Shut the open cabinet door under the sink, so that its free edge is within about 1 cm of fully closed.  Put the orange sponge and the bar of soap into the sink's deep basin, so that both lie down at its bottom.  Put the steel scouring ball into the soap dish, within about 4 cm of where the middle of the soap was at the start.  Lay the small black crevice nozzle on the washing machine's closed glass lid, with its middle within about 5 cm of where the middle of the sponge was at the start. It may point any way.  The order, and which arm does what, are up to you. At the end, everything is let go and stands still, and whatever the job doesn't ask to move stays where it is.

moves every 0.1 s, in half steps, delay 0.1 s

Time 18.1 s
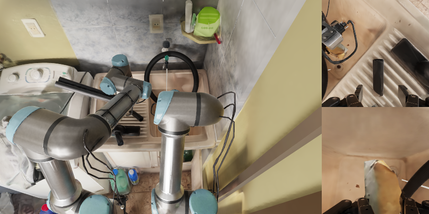C555 R513784430492597525488475596047 L461731415509599492431500428063

R502620511503506499490 L497496501
R500602512
R500590512
R499566509
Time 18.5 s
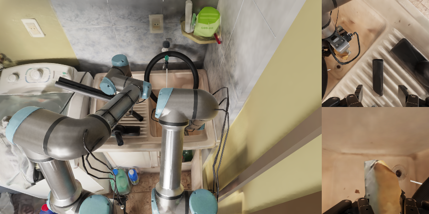C555 R513800431493596526491474596047 L461731415509599492431500428063

R498544506
R499526504
R499512504
R498506503
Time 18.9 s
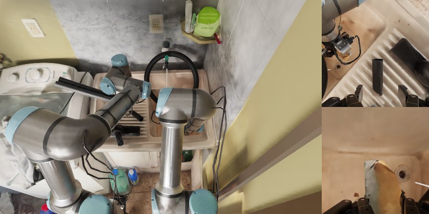C555 R513806431493596526492474596047 L460730415509599492431500428063

hold
hold
R500496500
R501496498
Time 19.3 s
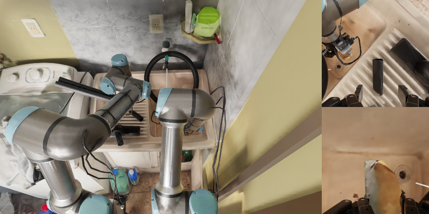C555 R513807432493596526492473596047 L460730415509599492431500428063

R501496498
R501496498
R501496498
hold
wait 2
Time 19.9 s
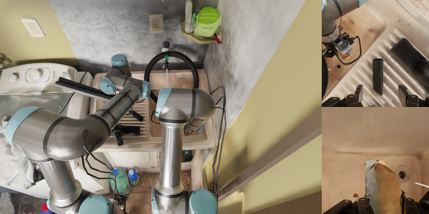C555 R513807432493596526492473596047 L460730415509599492431500428063

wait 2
R500502500500502500520 L504536498
R499502502500500500520 L508570496
R511504491497500501520 L511610491
R520506480496500499520 L514638490
